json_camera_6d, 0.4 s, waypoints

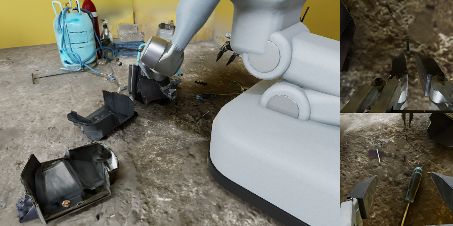R 273 -266 1351, -57 82 -3, -62 -41 67, 70. L 28 -48 1313, 35 64 69, 59 42 -69, 14. Camera 690, 0 -85 -52
{"right": {"position": [0.273, -0.266, 1.351], "rotation": [-0.538, -0.400, -0.742, -0.620, -0.408, 0.670], "gripper": 0.070}, "left": {"position": [0.028, -0.048, 1.313], "rotation": [0.727, -0.648, 0.227, 0.589, 0.420, -0.690], "gripper": 0.014}}

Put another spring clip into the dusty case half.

{"right": {"position": [0.273, -0.266, 1.352], "rotation": [-0.538, -0.400, -0.742, -0.620, -0.409, 0.670], "gripper": 0.070}, "left": {"position": [0.040, -0.019, 1.337], "rotation": [0.730, -0.644, 0.228, 0.587, 0.421, -0.692], "gripper": 0.014}}
